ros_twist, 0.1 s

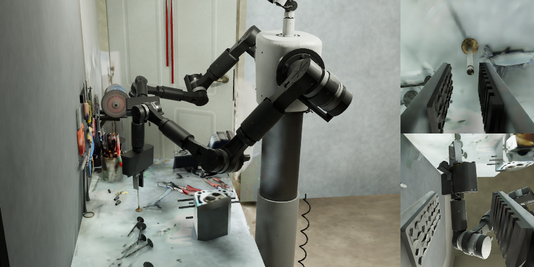R 557 -96 279, -4 92 -40, -100 -3 2, 38. L 583 141 112, 4 0 -100, -61 -79 -2, 20. Camera 521 1776 909, -10 -93 -34, -99 10 0

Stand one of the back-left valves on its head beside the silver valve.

right_twist: {linear: {x: 0.000, y: 0.000, z: 0.000}, angular: {x: 0.00, y: 0.00, z: 0.00}}
right_gripper: {position: 0.038}
left_twist: {linear: {x: -0.018, y: -0.028, z: 0.143}, angular: {x: -0.13, y: 0.25, z: 0.52}}
left_gripper: {position: 0.020}
